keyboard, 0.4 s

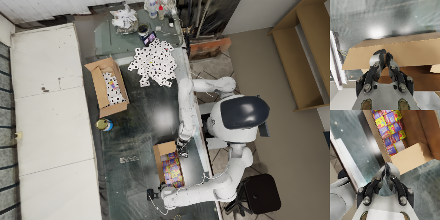R 109 1186 -102, -17 79 -59, -98 -5 20, 0. L -24 1178 -374, -23 97 -5, -9 3 100, 0. Camera 1388, 0 99 17, 100 0 0

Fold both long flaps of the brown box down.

R> a43 f18 s12 i2 q1 l1 L> d35 f30 w8 e2 l2
